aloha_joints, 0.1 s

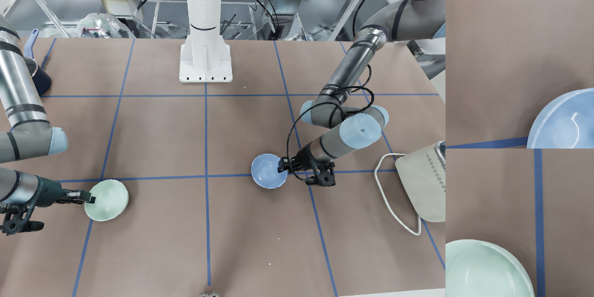R joints 61 -56 59 -54 137 48, 682 -406 58, 0 24 -97, -3 -97 -24, 42. L joints -52 -123 -71 -125 -132 -58, 605 285 52, -1 -25 -97, -2 -97 25, 43. Camera 808 5 708, -42 7 -91, 6 100 5
[-0.903, -2.139, -1.241, -2.178, -2.306, -1.004, 0.49, 1.071, -0.977, 1.024, -0.945, 2.397, 0.834, 0.48]

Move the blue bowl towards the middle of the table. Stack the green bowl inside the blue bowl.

[-0.900, -2.140, -1.236, -2.183, -2.304, -1.007, 0.48, 1.067, -0.975, 1.017, -0.937, 2.396, 0.837, 0.48]
